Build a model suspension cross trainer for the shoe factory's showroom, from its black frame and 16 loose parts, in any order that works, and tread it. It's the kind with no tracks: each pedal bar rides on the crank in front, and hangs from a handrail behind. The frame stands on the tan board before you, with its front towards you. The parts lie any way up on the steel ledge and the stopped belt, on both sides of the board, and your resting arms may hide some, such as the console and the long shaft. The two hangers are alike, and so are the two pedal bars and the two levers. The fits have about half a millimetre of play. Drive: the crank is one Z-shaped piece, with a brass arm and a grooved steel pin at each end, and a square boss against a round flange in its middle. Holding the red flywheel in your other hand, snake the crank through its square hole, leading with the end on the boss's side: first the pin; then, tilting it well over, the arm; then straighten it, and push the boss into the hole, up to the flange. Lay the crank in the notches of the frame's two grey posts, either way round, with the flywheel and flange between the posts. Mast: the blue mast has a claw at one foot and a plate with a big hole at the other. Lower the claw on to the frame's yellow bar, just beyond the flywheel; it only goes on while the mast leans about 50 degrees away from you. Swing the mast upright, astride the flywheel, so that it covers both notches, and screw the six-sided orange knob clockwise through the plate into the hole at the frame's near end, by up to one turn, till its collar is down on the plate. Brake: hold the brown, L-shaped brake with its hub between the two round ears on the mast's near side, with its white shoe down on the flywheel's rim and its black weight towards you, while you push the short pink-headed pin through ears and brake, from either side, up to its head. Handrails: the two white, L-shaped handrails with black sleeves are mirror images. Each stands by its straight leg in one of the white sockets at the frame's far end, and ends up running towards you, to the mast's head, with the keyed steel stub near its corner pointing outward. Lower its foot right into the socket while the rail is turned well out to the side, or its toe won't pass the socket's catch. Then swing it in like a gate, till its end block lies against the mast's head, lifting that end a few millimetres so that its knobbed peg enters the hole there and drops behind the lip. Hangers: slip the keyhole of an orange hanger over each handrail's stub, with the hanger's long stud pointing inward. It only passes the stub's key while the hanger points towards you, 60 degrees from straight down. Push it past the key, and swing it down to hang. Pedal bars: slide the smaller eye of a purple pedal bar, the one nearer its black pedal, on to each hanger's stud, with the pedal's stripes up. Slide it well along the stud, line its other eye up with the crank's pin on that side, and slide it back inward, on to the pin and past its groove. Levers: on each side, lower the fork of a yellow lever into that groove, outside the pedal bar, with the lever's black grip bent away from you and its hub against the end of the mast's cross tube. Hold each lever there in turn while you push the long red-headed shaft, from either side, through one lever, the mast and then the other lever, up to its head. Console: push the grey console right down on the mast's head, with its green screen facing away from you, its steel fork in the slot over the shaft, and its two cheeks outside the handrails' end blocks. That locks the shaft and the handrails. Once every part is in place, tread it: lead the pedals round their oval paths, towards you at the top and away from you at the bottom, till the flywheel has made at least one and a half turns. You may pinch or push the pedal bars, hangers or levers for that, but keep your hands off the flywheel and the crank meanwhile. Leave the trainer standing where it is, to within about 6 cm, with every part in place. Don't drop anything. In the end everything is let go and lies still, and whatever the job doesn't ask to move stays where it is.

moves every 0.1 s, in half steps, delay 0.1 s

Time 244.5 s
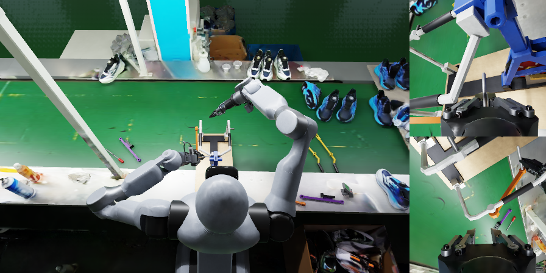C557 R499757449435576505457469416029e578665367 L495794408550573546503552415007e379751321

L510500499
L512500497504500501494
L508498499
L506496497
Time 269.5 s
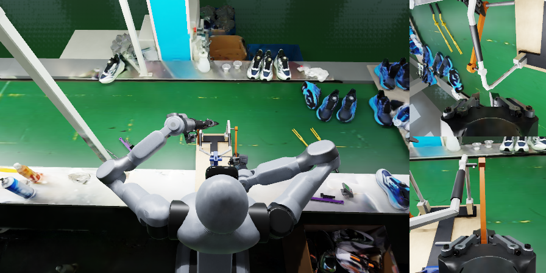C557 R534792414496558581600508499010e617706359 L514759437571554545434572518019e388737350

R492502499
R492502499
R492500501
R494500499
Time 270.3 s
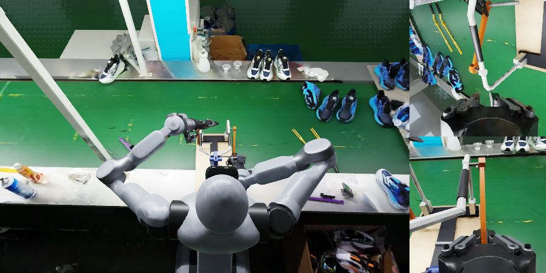C557 R532792414496558581600508499010e614706361 L514759437571554545434572518019e388737350

R488502498
R488500500
R488500500
R490500501
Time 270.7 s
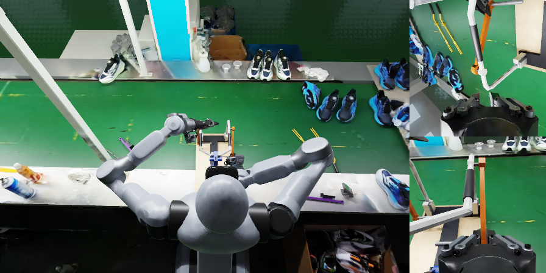C557 R530792414496558581600508499010e612707363 L514759437571554545434572518019e388737350

R490500499
R490500499
R488500500
R492500501
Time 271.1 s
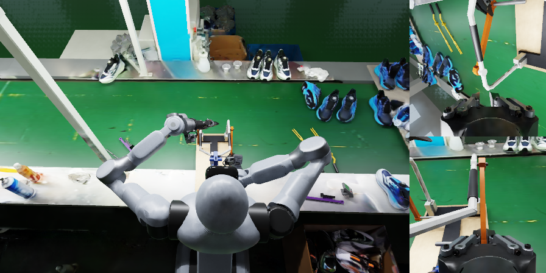C557 R528792414496558581600508499010e610707364 L514759437571554545434572518019e388737350

R496500501
hold
hold
R501508504502498498491
R505516509504494498491
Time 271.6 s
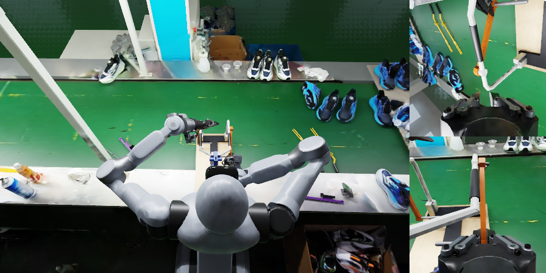C557 R527792414496558581600508499010e610708365 L514759437571554545434572518019e388737350

R504528518506496499491
R505536522506500499491
R504538528508502499491
R504540532508500499491
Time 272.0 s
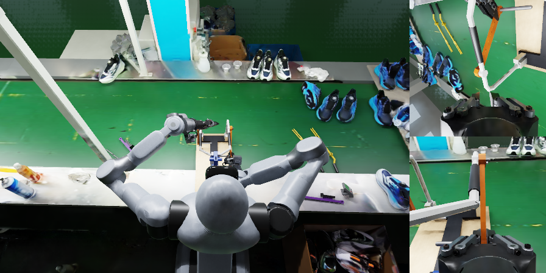C557 R527797418494554584600508502010e609711366 L514759437571554545434572518019e388737350

R504538534508500497491
R507534535508502497491
R505532538508502499491e494536501
R505530542508500499491e498536498
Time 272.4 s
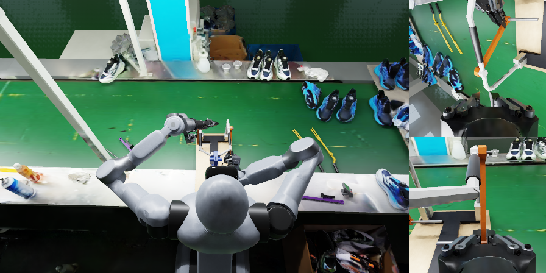C557 R527803425495548587600507502010e605716368 L514759437571554545434572518019e388737350

R508526543508500499491
R508520545510500497491
R508518543509500495491
R507514537508500497491
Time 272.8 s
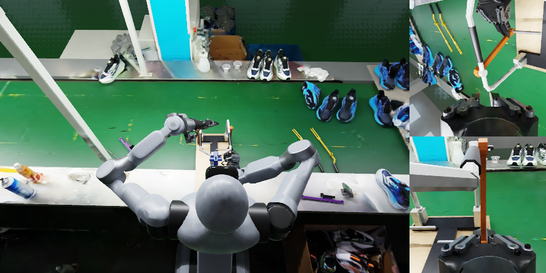C557 R528807434495542590600506503010e604721368 L514759437571554545434572518019e388737350

R505510524
R506508519504500498491
R505506520
R505506520504502498491
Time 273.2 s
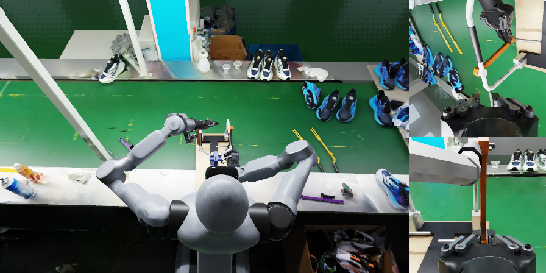C557 R528808440495539592600505503010e603722369 L514759437571554545434572518019e388737350

R504504516
R502504514502500498491
R504504514502500498491
R502504514504500499491
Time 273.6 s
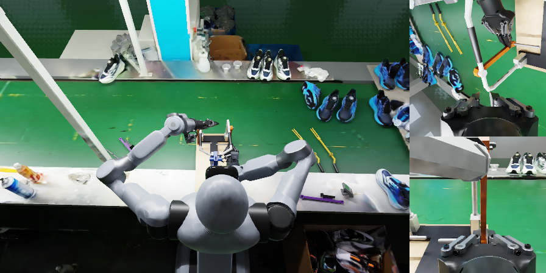C557 R529808443496537593600504502010e601723370 L514759437571554545434572518019e388737350

R501504510
R501504504
hold
R502504498
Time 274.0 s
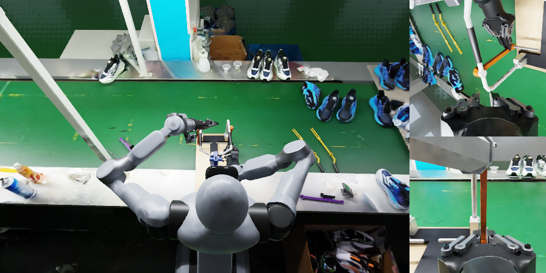C557 R529808445496535593600504502010e601724370 L514759437571554545434572518019e388737350

R502504498
R502504498
R500504498
R500504498
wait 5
R502502500500500498514
R502502500500500498513
R500498500500500500510
hold
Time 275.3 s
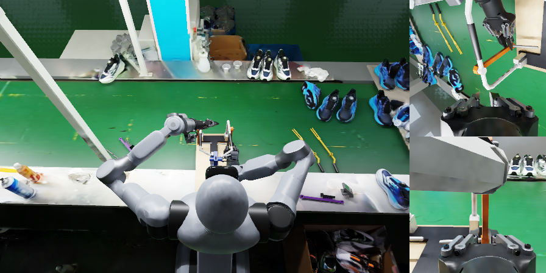C557 R529809444496536593600503503020e601724370 L514759437571554545434572518019e388737350

hold
hold
hold
R499494492
R500490484
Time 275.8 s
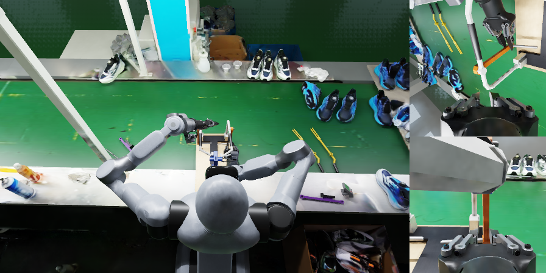C557 R529809444497536593600503502021e601724370 L514759437571554545434572518019e388737350

R498490488
R499494490
R498492488
R500492486
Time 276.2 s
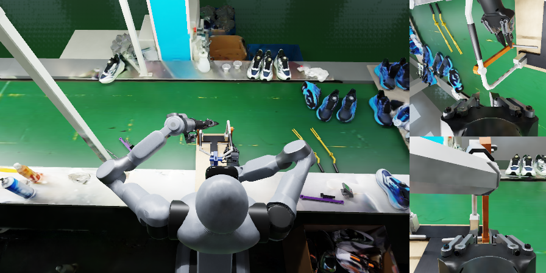C557 R529808441497536593600503502021e601723370 L514759437571554545434572518019e388737350

R500492488
R500492488
R499494492
R499496496e507506495
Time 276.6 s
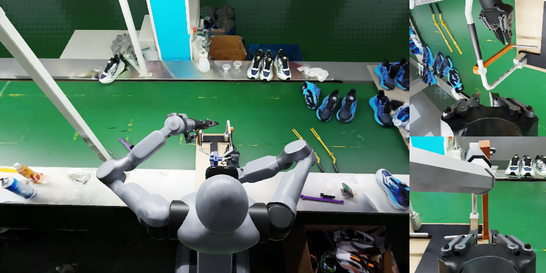C557 R529807439497536593600503502021e602723370 L514759437571554545434572518019e388737350

Re507506495
hold
hold
hold
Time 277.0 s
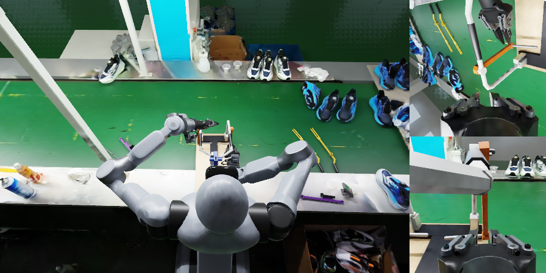C557 R529806439496536593600503503021e603723369 L514759437571554545434572518019e388737350

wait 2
R524500483493496493500 L514510480498492500512
R548502466486490486500 L525520461496486501512
R561502458486488484500 L539528441494488501508
R557500456486488484500 L539528441494486501500
